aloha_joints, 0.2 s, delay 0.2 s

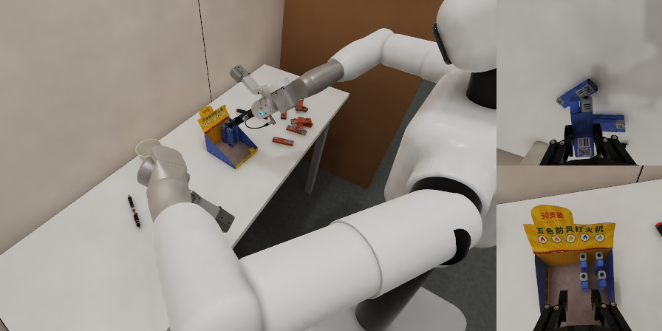R joints 88 18 -98 -84 125 2 -63, 592 -18 135, 71 4 -71, -3 -100 -8, 29. L joints -112 63 125 -89 27 -38 -35, 478 322 97, 28 -22 -93, -23 93 -29, 25. Camera 64 535 750, 44 -51 -74, -77 -64 -1
[-1.957, 1.095, 2.185, -1.549, 0.473, -0.659, -0.617, 0.34, 1.534, 0.315, -1.716, -1.459, 2.190, 0.043, -1.099, 0.40]

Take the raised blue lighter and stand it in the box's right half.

[-1.939, 1.035, 2.146, -1.550, 0.168, -0.531, -0.690, 0.00, 1.482, 0.422, -1.682, -1.695, 2.109, -0.213, -1.112, 0.41]
